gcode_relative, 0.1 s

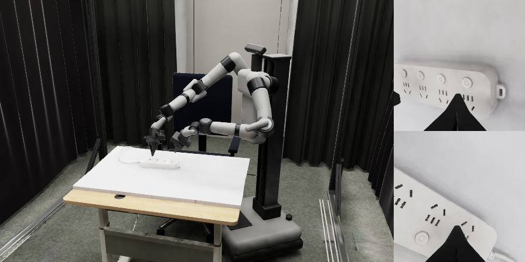R 601 46 72, 23 42 -88, 96 5 28, 0. L 482 82 88, 29 -42 -86, -73 48 -48, 0. Camera 934 1713 816, -31 -89 -34, -94 33 0

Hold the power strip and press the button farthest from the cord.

T1 G91 G1 X0.3 Y0.4 Z-0.2 A0.6 B0.0 C-0.6 S0.0
T2 G91 G1 X1.8 Y-0.7 Z-2.8 A-0.2 B0.1 C0.3 S0.0
